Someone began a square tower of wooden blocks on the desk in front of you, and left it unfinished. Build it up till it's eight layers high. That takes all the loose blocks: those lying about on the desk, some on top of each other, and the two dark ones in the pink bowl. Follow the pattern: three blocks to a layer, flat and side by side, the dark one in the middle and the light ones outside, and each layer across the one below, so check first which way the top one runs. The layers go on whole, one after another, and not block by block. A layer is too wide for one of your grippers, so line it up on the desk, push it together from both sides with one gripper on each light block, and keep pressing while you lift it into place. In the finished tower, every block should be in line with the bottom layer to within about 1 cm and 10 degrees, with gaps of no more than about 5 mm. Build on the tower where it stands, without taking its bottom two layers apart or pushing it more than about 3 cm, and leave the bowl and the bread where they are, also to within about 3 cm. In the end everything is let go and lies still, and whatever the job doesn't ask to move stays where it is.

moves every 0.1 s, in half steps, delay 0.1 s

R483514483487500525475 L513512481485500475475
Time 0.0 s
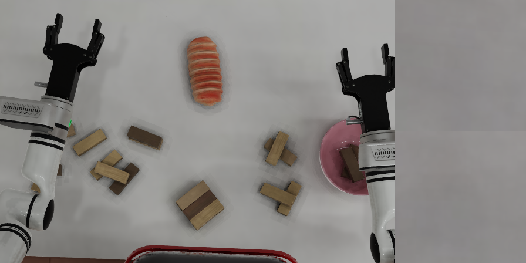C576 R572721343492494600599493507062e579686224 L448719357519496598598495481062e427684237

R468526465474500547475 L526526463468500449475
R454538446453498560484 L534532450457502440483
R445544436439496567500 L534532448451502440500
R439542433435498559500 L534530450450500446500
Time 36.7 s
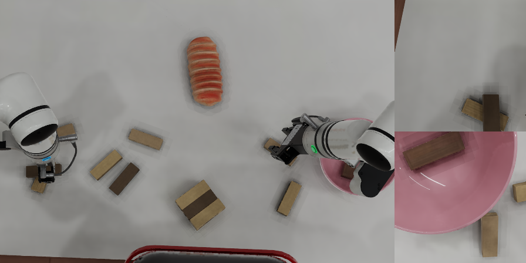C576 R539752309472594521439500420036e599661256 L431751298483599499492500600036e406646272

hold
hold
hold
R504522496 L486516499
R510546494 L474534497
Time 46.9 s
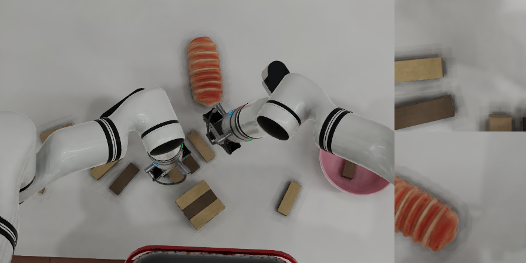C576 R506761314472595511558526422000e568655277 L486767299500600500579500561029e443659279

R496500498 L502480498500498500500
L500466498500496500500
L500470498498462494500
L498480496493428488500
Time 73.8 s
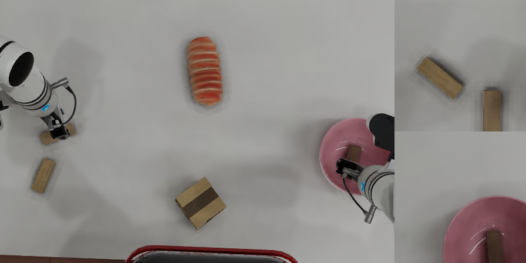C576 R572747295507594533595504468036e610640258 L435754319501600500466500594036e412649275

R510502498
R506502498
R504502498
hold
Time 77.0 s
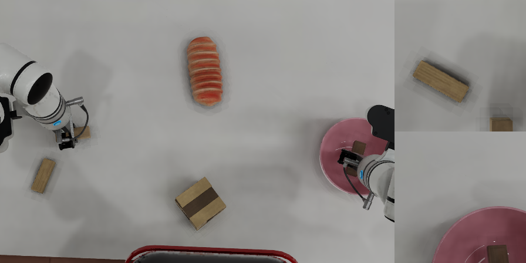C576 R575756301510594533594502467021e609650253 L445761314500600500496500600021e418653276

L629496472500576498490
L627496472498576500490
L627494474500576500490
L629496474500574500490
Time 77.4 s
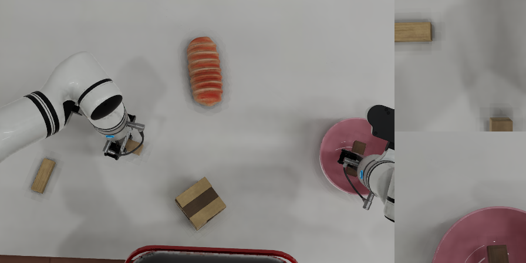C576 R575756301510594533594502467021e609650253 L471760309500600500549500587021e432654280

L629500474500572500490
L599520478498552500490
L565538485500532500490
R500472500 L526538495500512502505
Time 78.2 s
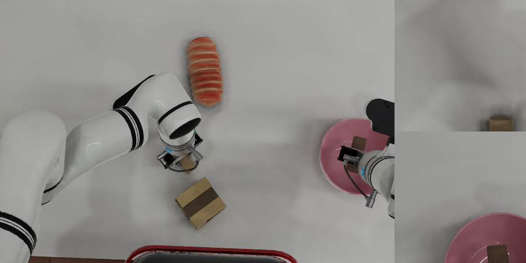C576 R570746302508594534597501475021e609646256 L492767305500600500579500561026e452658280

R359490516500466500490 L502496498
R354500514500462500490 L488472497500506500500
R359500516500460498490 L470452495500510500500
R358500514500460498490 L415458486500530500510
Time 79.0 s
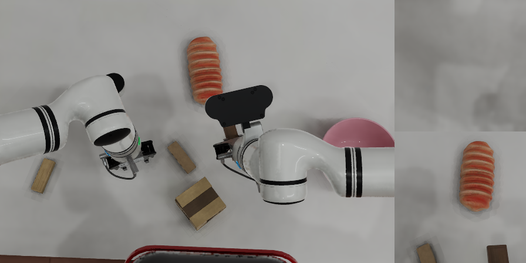C576 R509744306488594533594500533021e572654277 L463758299500600500598500521037e420648279

R364504460500464500490 L350484469500560500500
R390546461500466500490 L352484467500556500500
R419588472500468498490 L354486468500552502500
R467600487500478498490 L383488477500538502500e435470439
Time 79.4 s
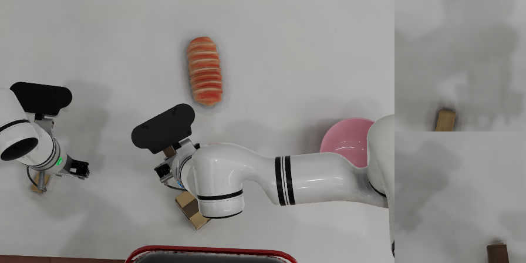C576 R486753298481594528583500556021e556657276 L433755293500600500597500476037e400639269

R490588498500486500490 L413492482500524500500e454484448
R506562504500496498505 L462496492500510498500
R502538502 L486498499
R500516502500500500514 L504498502
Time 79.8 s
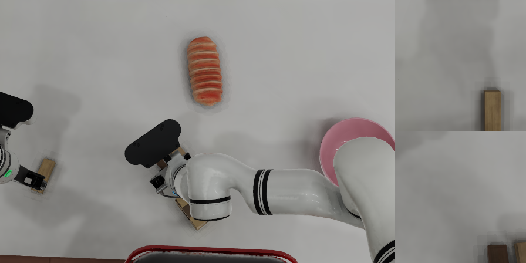C576 R485765298479594527579500561021e551663272 L422754291500600500594500466037e393635262

R504508502500500500506
R502500502
R502496502
R502480502
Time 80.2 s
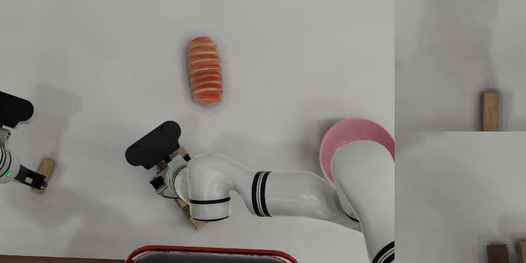C576 R485766298479594527579500561027e551663272 L422754291500600500594500466037e393635262

R500466502
R500462504
R500462504
R502478502
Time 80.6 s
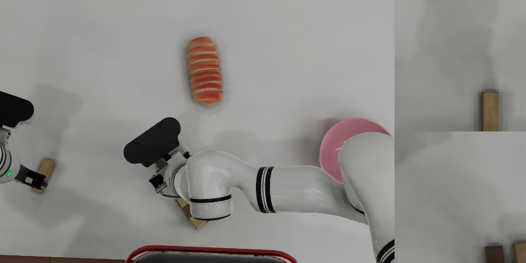C576 R485760298479594527579500561027e552661274 L422754291500600500594500466037e393635262

R500492502
hold
hold
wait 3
R513502511486532507473 L502520510
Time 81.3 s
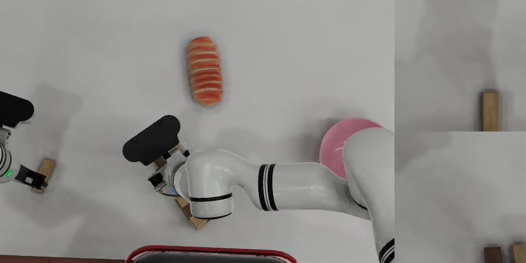C576 R485759298479594527579500561027e553660274 L422754291500600500594500466037e394637263

R523506519473564515473 L507540520
R529506527467580519485 L511558524
R527506523465582520500 L511564522
R525506521465582520500 L505548512
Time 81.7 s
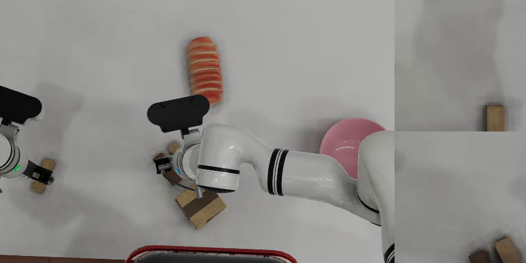C576 R488759301479596518596518520000e556662273 L423762295500600500594500466037e396642264

R525508521465582522500 L502532504
R525508519465582522500e524506497 L500516500498498500478
R525506521465582522500e524502497 L500508496498500500478
R525504525467576519500 L498502498498500502485e500512492
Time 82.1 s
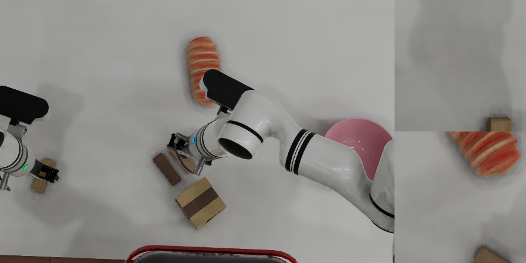C576 R493760306470595507582529451000e561664272 L424768296500600500594500467021e399647265

R527506525467574519500 L500500498500500502494e498510492
R517504515480544511500 L502478498500498500479
R506504506494514502500 L500454498500500500479
R496500498 L496462504500500500480
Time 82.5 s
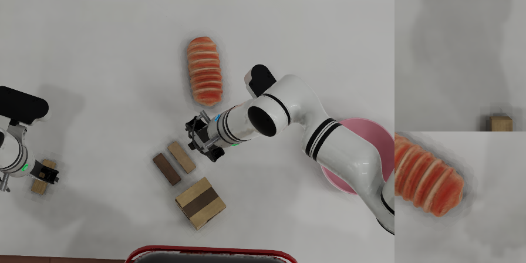C576 R497761309465594504559526424000e564665271 L424763295500600499594500467021e398646264

L500486502
hold
hold
hold
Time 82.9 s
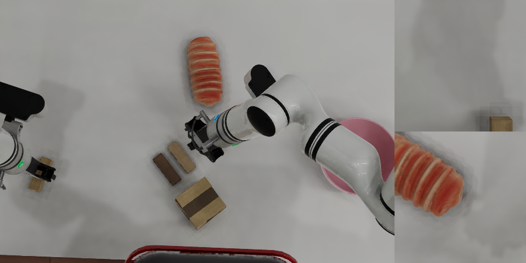C576 R497761309465594504559526423000e564665271 L424762295501600499594499467021e397644264

hold
hold
hold
hold
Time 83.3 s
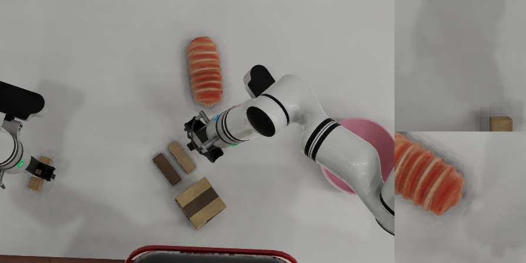C576 R497761309465593504559526424000e564665271 L424762296500600499594500467021e398644265

L528500499500488500490
L554498498500476500490
L604496495500458500490
L628494494500440500490
L646492494502436498490
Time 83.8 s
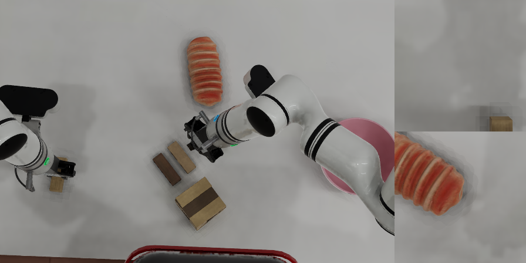C576 R497761309465593504559526424000e564665271 L440761295499600499600501502021e405648269

L640492494502434500490
L642494492500434500490
Re504490508 L644496494500436498490
Re504488510 L608518497502454498490
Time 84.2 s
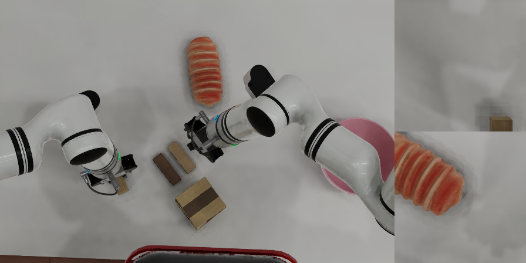C576 R496761308465593504559525423000e564665271 L468760294500600499586501552021e420657275

R502500504 L572538497502472500490
L530538499500486502505
L512528499
L498516502500502500514
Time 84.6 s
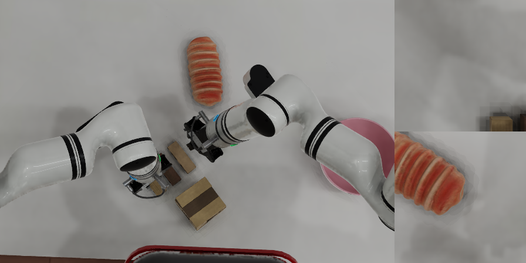C576 R496761309465593504559526424000e564664272 L477766293500600500579500562021e431662275

L500506500500502500506
L502500500
L502496498
L500480498500496498500
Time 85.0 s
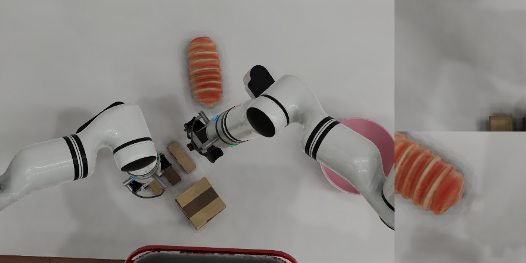C576 R497761309465593504559526424000e564664272 L477767293500600500579500561028e431663275

Re504490508 L500464500500492498500
Re504488508 L494470500496456494500
L494482494494422490500
L486494491493410488473
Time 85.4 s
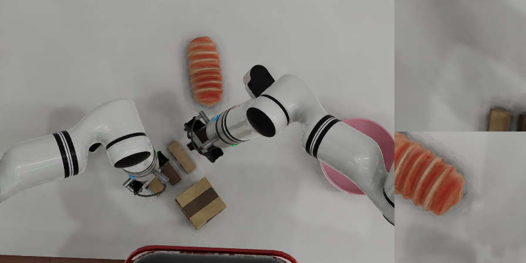C576 R497761309465593504559526424000e564663273 L477762293504600498556499583028e427663273

L490496490493412486473e456532450
L488500493493412486484
L490502490493412486500
L491504488493412486500
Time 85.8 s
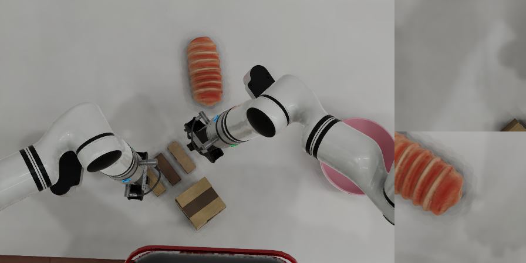C576 R497761309465594504559526424000e564663273 L474762291513599499501501600000e420668265

L492506490493410486500
R500516502 L494514490493426488500
R500536500 L496520492496442490500
R500538496 L500526496498470494500
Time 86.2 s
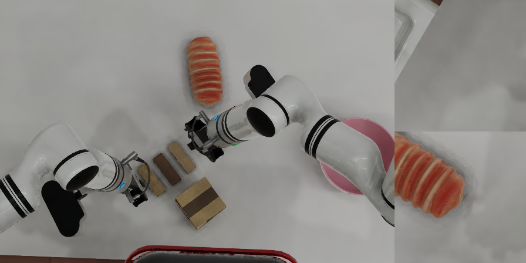C576 R497763309465594504560526424000e563663272 L472764289520598505446507584000e416674253

R498530496 L504530498500492496500
R492514492 L508520506
R483504485e496494504 L514508509
R477500481e498492506 L523498517
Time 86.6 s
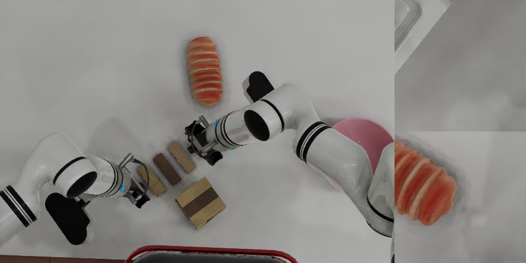C576 R495768308465593504558525423000e560665271 L473769290522597506439509578000e417676250

R481500481 L523498519
R483500485 L519498513
R483500487 L514498509
R490500492 L508500506
